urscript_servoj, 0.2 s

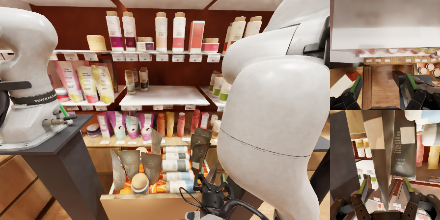R joints 129 87 7 -81 -30 80 4, -106 -226 372, 93 -37 -8, 37 93 3, 77. L joints 27 -86 32 -157 15 97 39, 137 683 956, 49 -1 -87, 1 -100 2, 91. Camera -427 -3 851, 89 -3 -46, -2 -100 1
servoj([2.2432, 1.5112, 0.1297, -1.4065, -0.5224, 1.3967, 0.0638]) # right
rq_move(39) # right
servoj([0.4655, -1.5061, 0.5641, -2.7397, 0.2653, 1.6935, 0.6732]) # left
rq_move(0) # left

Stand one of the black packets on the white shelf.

servoj([2.2374, 1.5112, 0.1281, -1.4053, -0.5197, 1.4000, 0.0515]) # right
rq_move(152) # right
